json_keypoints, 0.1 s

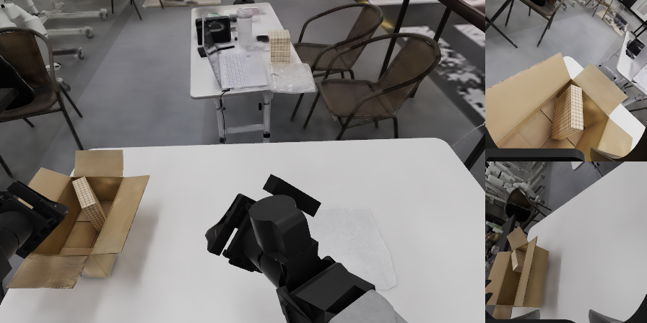R 441 86 180, 75 48 -46, 6 -74 -67, 58. L 485 429 165, 83 32 -47, 54 -69 49, 58. Camera 157 23 655, 72 6 -70, 5 -100 -3
{"right": {"points": [350.9, 28.3, 234.7, 438.1, 114.7, 205.6, 443.0, 57.2, 153.5]}, "left": {"points": [386.4, 391.1, 221.3, 506.5, 402.1, 184.2, 464.3, 455.7, 146.0]}}

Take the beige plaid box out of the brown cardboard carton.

{"right": {"points": [328.4, -32.6, 261.5, 422.6, 42.1, 223.3, 426.8, -24.0, 183.0]}, "left": {"points": [433.1, 387.2, 217.7, 549.7, 401.3, 171.7, 507.9, 463.6, 150.8]}}
